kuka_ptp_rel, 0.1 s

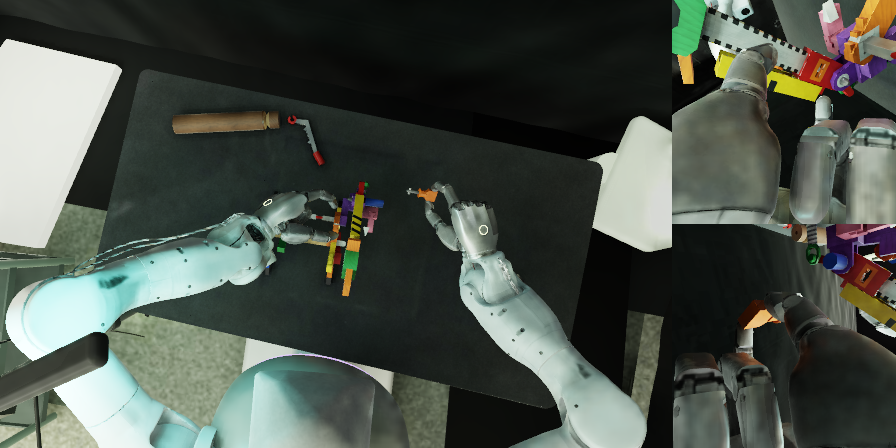R joints 102 -58 -42 99 -77 -51 -4, 516 -169 184, 48 61 -62, -86 20 -47, 21, tips -47 -81 197, -45 -110 197, -27 -79 96, -7 -82 91, 12 -87 82. L joints 125 -39 -57 112 -13 -29 5, 430 31 204, -10 -80 -60, 92 16 -36, 55, tips -57 63 197, -56 129 197, -26 78 96, -7 82 92, 11 86 82. Camera 381 10 1287, 4 1 -100, 16 -99 0

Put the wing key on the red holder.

R: PTP_REL {A1 0.25, A2 0.30, A3 -0.87, A4 1.06, A5 -2.71, A6 -1.36, A7 -2.79}
R: GRIP(0.0)
L: GRIP(57.2)
